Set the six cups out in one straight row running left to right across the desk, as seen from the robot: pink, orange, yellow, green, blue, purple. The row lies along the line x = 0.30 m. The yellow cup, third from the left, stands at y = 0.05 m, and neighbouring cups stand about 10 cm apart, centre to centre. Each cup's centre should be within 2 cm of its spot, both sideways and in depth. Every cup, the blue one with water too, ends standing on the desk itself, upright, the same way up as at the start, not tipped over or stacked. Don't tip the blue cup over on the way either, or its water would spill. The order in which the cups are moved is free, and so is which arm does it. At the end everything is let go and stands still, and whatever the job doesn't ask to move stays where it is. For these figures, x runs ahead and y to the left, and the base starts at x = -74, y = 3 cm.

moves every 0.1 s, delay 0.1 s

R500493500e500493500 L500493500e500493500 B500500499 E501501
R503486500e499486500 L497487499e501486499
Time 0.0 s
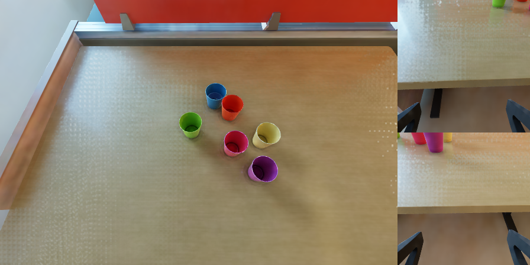C566 R568621175505535594600497496089e556610016 L445622181503535593600501496089e443611021 E500538

R503480500e499480500 L497481499e501479499
R502478500e499477500 L498478499e501477499
R502478499e499477499 L498478499e501477499
R502478499e499477499 L498478499e500477499
R502478499e500477500 L498478499e500477499
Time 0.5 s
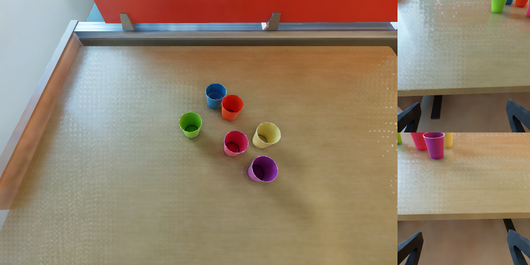C566 R568613175505535594600497496089e556603016 L445615181503535593600501496089e443604021 E500538

R502478500e500477500 L498478499e501477499
R501478500e499477500 L498478499e501477499
R502477500e499477500 L498478499e501477499
R502477500e499477500 L498478499e500477499
R502478500e499477500 L498477499e500477500
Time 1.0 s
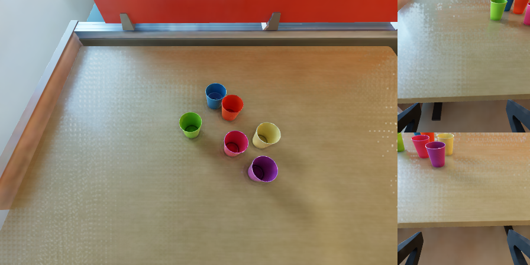C566 R568604175505535594600497496089e556594016 L445606181503535593600501496089e443595021 E500538

R502478500e499477500 L499477500e500477500
R502478499e499477500 L499478500e501477500
R502477499e499477499 L499478500e501477500
R502478500e499477500 L499478499e500477499
R501478500e500478500 L499478499e500477499
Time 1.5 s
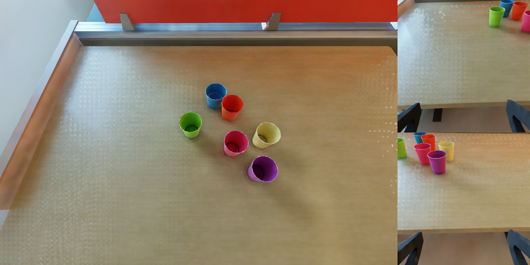C566 R568596175505535594600497496089e556586016 L445597181503535593600501496089e443587021 E500538

R501478500e500477500 L499478499e500477499
R502484499e499483500 L498484500e501483500
R503490500e499490500 L498490500e501490500
R502496500e499496500 L500496500e501496500
R502498500e499497500 L500498499e500497499
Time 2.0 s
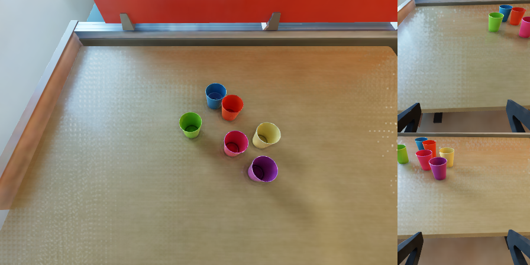C566 R568589175505535594600497495089e556579016 L445591181503535593600501496089e443580021 E500538

R502500499e500498499 Le500498499
Re499498499 Le500498500
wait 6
L500498500
hold
hold
hold
R500498500
hold
hold
B505500499
B510499499
B515499500
B518498500
B519498500
B520497500
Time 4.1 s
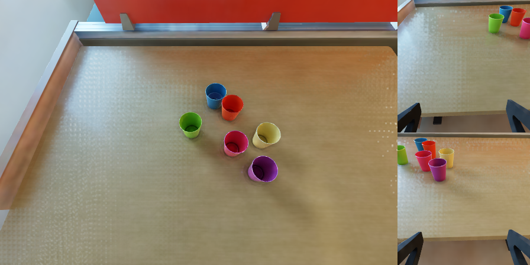C566 R569589178505535594600497496089e556579019 L445591184503535593600501496089e443580025 E500538

B520497500
B520497500
B520497500
B520497500
B520497500
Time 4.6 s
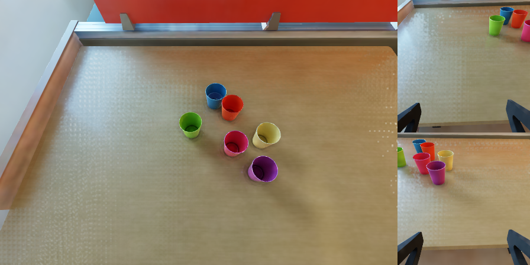C566 R569589184505535594600497496089e557579025 L446591190503535593600501496089e444580031 E500538

B520497500
B520497500
B520496500
B519496500
B519496500
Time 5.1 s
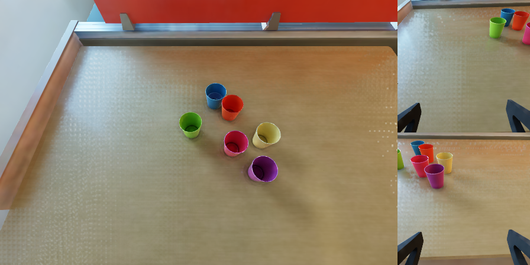C566 R570589190505535594600497496089e557579031 L447591196503535593600501496089e445580037 E500538

B519497500
B520497500
B520497500
B520497500
B520497500
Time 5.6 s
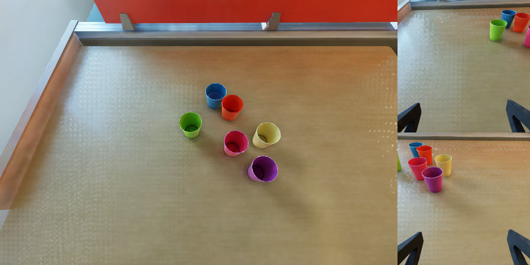C566 R571589196505535594600497496089e558579037 L448591203503535593600501496089e446580043 E500538

B520497500
B520497500
B520497500
B520497500
B520497500
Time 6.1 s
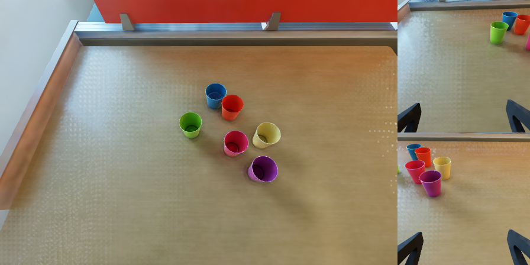C566 R572589203505535594600497496089e559579044 L448591209503535593600501496089e446580050 E500538

B520497500
B520496500
B520496500
B520496500
B520497500
